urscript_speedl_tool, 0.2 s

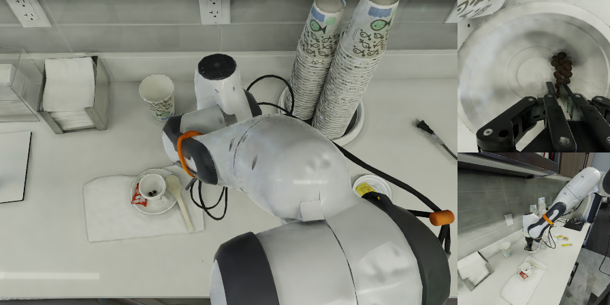R -32 874 448, -1 100 2, -91 0 -41, 15. Camera 893, -1 89 45, 100 1 0

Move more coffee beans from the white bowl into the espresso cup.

speedl(in_tool([-0.012, 0.000, -0.111, 0.00, 0.00, 0.00]), a=5)
rq_move(211)
